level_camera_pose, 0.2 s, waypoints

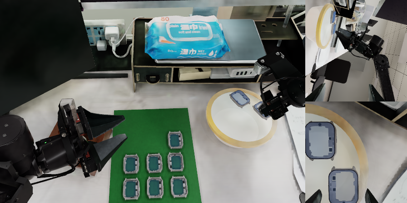R 283 512 368, -19 92 34, 87 0 50, 46. L -61 423 246, 89 10 44, 0 -97 22, 48. Camera 604, 0 80 60, 100 0 0
R571628342481592534587500550046 L485606312589510544500403522048

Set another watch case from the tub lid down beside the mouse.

R570628342478591534586501551045 L485606311589510544500403522048
